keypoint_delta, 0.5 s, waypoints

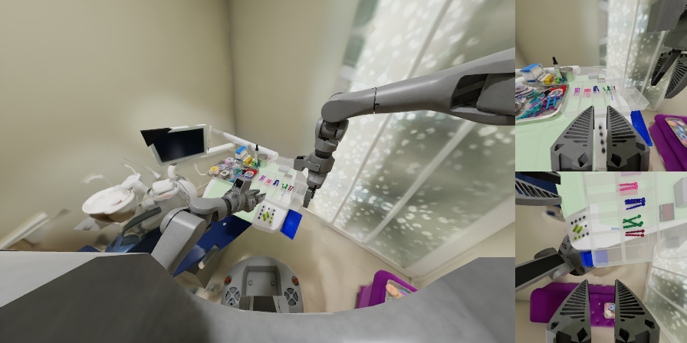R 232 496 452, 0 100 0, 60 0 80, 61. L 16 494 494, 52 47 71, 81 0 -59, 29. Base. Camera 586, 0 59 81, 100 0 0

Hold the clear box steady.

R500500500497500496502500504 L500500500504500497496500503 B524498518
